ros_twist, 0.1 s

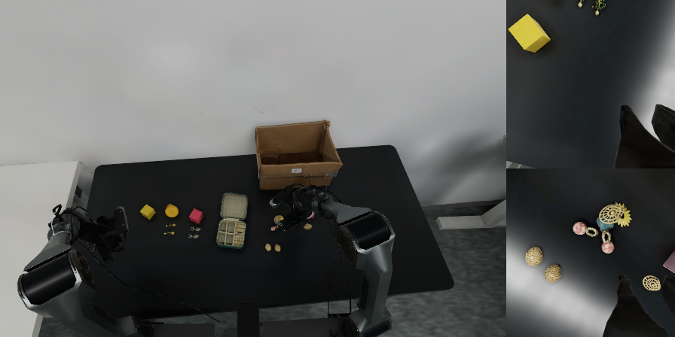R 346 -182 68, 11 0 -99, 64 -76 7, 34. L 270 389 117, 7 -20 -98, -94 -34 1, 22. Camera -80 -5 1050, 55 -4 -83, -5 -100 1

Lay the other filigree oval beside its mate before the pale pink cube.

right_twist: {linear: {x: 0.009, y: 0.055, z: -0.002}, angular: {x: -0.09, y: 0.00, z: -0.71}}
right_gripper: {position: 0.034}
left_twist: {linear: {x: 0.000, y: 0.000, z: 0.000}, angular: {x: 0.00, y: 0.00, z: 0.00}}
left_gripper: {position: 0.021}
